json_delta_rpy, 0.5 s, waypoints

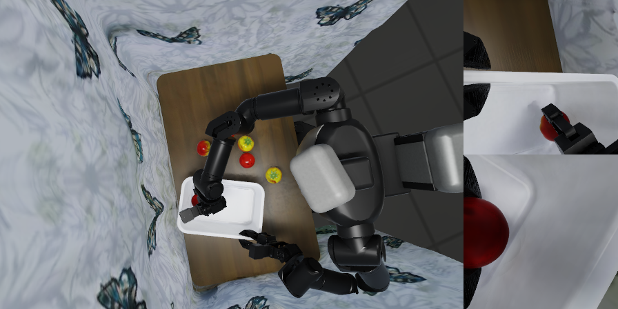R 495 46 48, 33 -3 -94, 22 -97 11, 71. L 334 215 168, 64 -19 -74, -29 -96 0, 15. Camera 321 -65 1444, -1 -5 -100, -98 18 0

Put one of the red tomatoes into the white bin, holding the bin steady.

{"right": {"position": {"x": 1.7, "y": -3.1, "z": -31.1}, "rotation": {"roll": -0.5, "pitch": 0.3, "yaw": -0.2}, "grip": 0.70}, "left": {"position": {"x": -0.5, "y": 0.1, "z": -0.3}, "rotation": {"roll": -0.3, "pitch": 0.1, "yaw": 0.0}, "grip": 0.09}}
